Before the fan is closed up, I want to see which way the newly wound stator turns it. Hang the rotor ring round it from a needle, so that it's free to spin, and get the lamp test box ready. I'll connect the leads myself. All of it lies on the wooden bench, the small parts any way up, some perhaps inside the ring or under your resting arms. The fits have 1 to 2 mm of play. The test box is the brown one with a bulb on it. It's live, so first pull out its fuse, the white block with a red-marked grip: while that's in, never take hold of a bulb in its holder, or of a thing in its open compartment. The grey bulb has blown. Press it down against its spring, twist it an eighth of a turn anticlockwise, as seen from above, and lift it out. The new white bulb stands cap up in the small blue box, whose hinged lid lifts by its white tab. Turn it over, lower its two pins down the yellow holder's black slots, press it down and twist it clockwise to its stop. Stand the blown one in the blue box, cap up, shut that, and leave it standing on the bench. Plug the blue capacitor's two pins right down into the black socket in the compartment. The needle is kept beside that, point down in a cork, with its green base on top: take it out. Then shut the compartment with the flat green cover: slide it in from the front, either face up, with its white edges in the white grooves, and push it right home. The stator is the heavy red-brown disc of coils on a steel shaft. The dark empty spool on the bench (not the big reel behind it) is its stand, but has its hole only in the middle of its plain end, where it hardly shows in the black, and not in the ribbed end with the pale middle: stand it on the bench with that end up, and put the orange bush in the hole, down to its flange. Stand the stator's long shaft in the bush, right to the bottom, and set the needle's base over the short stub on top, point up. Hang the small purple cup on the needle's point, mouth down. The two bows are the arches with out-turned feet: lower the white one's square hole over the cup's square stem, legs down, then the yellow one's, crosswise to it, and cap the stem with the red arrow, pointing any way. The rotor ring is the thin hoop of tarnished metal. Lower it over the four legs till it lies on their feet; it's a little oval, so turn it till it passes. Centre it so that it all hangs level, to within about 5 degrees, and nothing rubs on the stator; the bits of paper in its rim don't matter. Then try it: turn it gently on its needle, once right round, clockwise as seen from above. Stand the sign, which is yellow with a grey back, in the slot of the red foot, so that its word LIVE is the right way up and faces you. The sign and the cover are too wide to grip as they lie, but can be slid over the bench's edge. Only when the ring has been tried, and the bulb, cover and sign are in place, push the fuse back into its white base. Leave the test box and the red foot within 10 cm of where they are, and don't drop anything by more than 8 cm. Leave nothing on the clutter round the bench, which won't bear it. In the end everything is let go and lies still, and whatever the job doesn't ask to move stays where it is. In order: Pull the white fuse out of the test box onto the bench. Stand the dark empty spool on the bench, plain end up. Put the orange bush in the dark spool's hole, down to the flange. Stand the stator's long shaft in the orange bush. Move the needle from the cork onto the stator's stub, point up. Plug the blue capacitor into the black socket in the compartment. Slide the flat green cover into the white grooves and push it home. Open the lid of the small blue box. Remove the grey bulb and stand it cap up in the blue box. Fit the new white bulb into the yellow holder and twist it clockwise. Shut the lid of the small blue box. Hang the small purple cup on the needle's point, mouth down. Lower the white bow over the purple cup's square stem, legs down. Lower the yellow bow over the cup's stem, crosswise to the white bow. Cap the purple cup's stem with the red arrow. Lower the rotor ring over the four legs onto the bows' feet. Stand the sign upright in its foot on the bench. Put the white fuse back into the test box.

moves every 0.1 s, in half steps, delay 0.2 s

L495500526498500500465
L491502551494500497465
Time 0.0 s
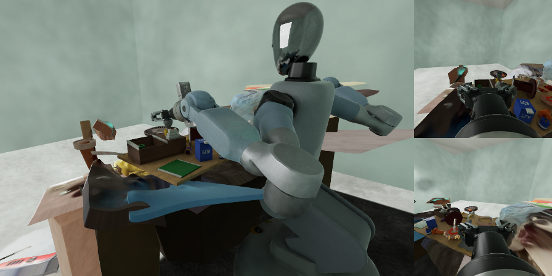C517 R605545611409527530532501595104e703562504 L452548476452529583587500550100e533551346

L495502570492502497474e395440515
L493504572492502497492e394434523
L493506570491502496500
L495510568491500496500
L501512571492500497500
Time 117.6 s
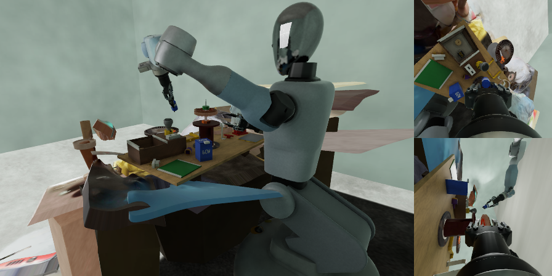C517 R521561548402481493519402498047e659529586 L456545530515585550496450587030e477489416

R496538477490496488500 L470532484487500506490e511478527
R493550472487496483500 L458542474480502510490
R494558464483494481500 L452552473476502510490
R496548469487496483500 L456558476476504508490
R497542473488496486500 L460562476476506510490e504492556
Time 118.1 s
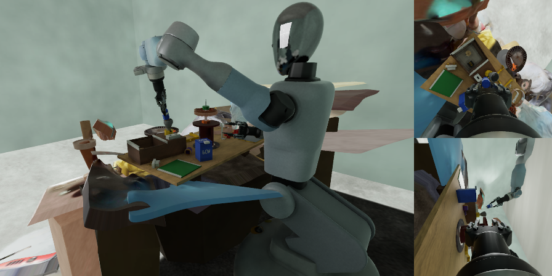C517 R519574542401494491505401511047e653530589 L447555524509594534500466594030e478486424

R496534477490496488500 L465558479476506508490e506490556
R499518486495498493500 L467554480478506508490
R499504492 L470550484480506507490
L478544486483506503490
L483536491487506504490
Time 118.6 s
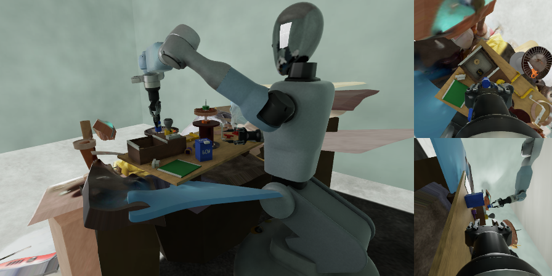C517 R518580539401502490497401517047e649531591 L438569519503599514508486599030e478485436

L483526491491504502490e507496530
L491522496494502501490e508494524
L489516494
L494516497
L496516497498500502490
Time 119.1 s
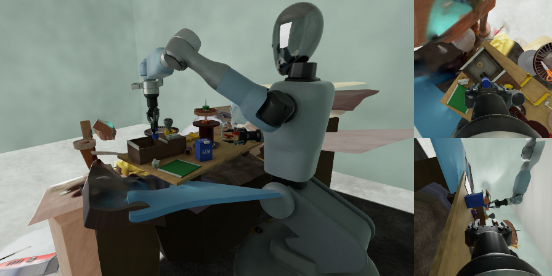C517 R518580538401502490497401517047e648531591 L435575518502600507512493599030e478486443

L497514495
L498514498
L498514498498502500490
L498514498e504498513
L496508497e506496511
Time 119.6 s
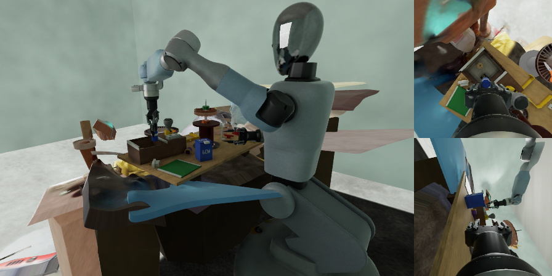C517 R518580538401502490496401517047e648531591 L435579518501600505513494599030e478487444

L496500497
L498496500
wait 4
L500504500
L500508500
L500512498
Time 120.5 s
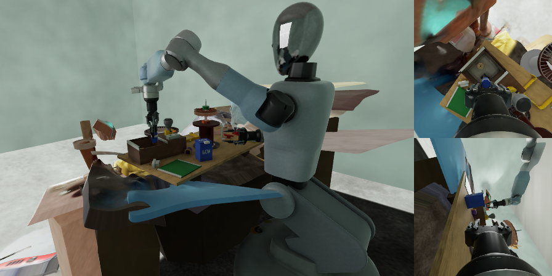C517 R518580538401502490496401517047e648531591 L435579518501600505513494599030e479487445

L500516498
L500518498
L501518496
L501518496
L501520496
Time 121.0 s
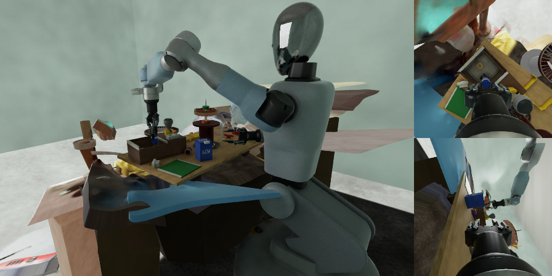C517 R518580538401502490496401517047e648531591 L435582518501600506513494599030e478487445

L499520496
L499520496
L501518496498498500490
L501518496
L500518498
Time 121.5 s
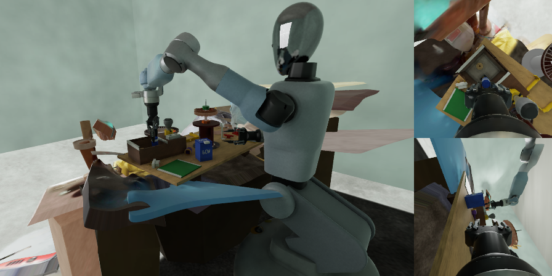C517 R518580538401502490496401517047e648531591 L435585518501600505513495599030e478488445

L500520498
L500516498
L502514498
L500512498
L500512498
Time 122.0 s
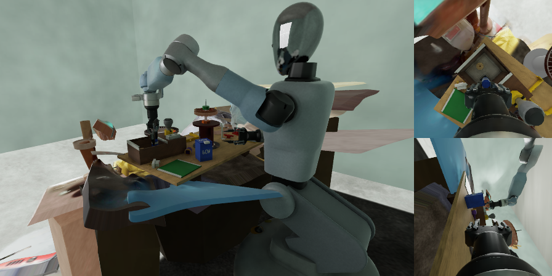C517 R518580538401502490496401517047e648531591 L435589518501600505512495599030e477490446

L500514498
L500516498
L503518496
L503522496
L500500500
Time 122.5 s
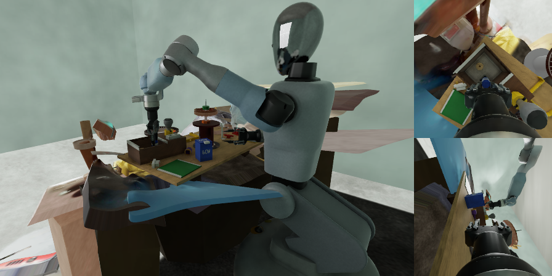C517 R518580538401502490496401517047e648531591 L434590518501600505512495599030e477490446

hold
hold
hold
L503502496
L505500495
